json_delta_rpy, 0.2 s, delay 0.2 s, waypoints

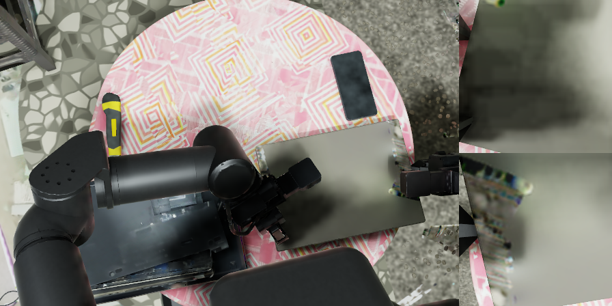R 233 -389 56, 29 16 -94, 95 -12 27, 0. L 191 -52 57, -18 -20 -96, -92 -31 23, 80. Camera 148 45 1139, 18 -4 -98, -19 -98 0

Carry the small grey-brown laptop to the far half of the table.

{"right": {"position": {"x": 75.1, "y": 29.0, "z": 15.6}, "rotation": {"roll": 1.8, "pitch": -0.8, "yaw": 0.7}}, "left": {"position": {"x": 70.4, "y": -32.1, "z": 20.0}, "rotation": {"roll": -1.9, "pitch": 2.0, "yaw": 0.7}, "grip": 0.73}}
